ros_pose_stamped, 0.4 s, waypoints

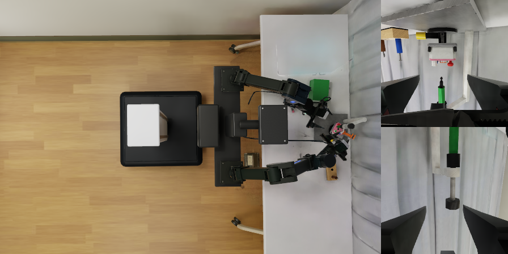R 514 -50 272, 72 67 -16, -68 73 0, 56. L 500 37 101, 87 -48 -15, 48 87 1, 84. Camera -266 -50 1983, 2 2 -100, 100 1 2
right_pose: {position: {x: 0.5140, y: -0.0499, z: 0.2723}, orientation: {x: -0.278, y: 0.711, z: 0.238, w: 0.601}}
right_gripper: {position: 0.0556}
left_pose: {position: {x: 0.4999, y: 0.0370, z: 0.1013}, orientation: {x: 0.192, y: 0.732, z: -0.161, w: 0.634}}
left_gripper: {position: 0.0840}

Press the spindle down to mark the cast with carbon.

right_pose: {position: {x: 0.5167, y: -0.0252, z: 0.2890}, orientation: {x: -0.281, y: 0.710, z: 0.240, w: 0.600}}
right_gripper: {position: 0.0557}
left_pose: {position: {x: 0.5198, y: 0.0219, z: 0.0757}, orientation: {x: 0.190, y: 0.730, z: -0.164, w: 0.636}}
left_gripper: {position: 0.0844}
